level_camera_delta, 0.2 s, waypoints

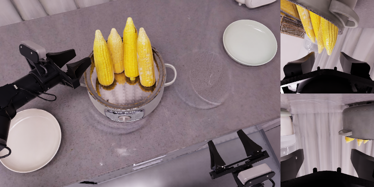R 245 653 121, -34 7 94, -94 -4 -33, 86. L -159 562 322, 66 27 70, -75 34 57, 60. Camera 770, 1 93 37, 100 -1 0

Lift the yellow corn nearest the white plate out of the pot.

L542530550501500501499
